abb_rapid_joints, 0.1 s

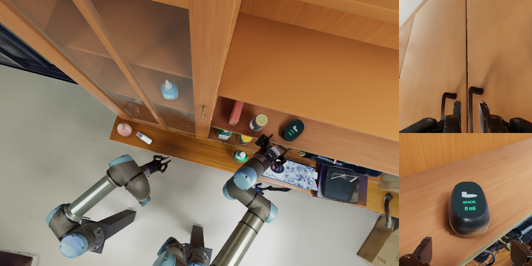R joints 64 -83 95 -155 -100 189, 672 -533 828, 62 -50 -60, -63 -78 0, 87. L joints 52 -7 111 -252 -98 5, 532 13 188, 58 -61 -53, 73 69 0, 23. Camera 444 -223 1919, 18 4 -98, 22 -98 0
T_ROB_R: MoveAbsJ [64.4,-82.9,95.2,-155.1,-100.3,188.6], vmax, fine, tool0;
T_ROB_R: g_MoveTo 86.9;
T_ROB_L: MoveAbsJ [51.8,-6.8,111.3,-252.5,-97.7,5.0], vmax, fine, tool0;
T_ROB_L: g_MoveTo 22.8;

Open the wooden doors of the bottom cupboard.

T_ROB_R: g_MoveTo 87.2;
T_ROB_L: MoveAbsJ [51.3,-7.8,108.1,-248.6,-97.2,4.6], vmax, fine, tool0;
T_ROB_L: g_MoveTo 22.5;
